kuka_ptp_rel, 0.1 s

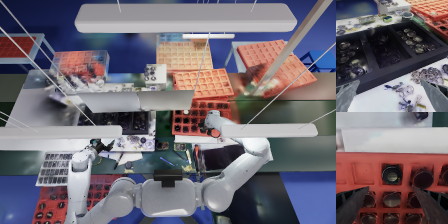R joints 13 -36 -43 -92 -35 -37 39, 446 -291 127, 16 -1 -99, 6 100 0, 61. L joints 140 -43 -134 -113 -40 27 -37, 352 390 205, 74 -33 -58, -40 -92 1, 83. Camera -15 10 1315, 45 -2 -89, -2 -100 1

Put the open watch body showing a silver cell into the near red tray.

END
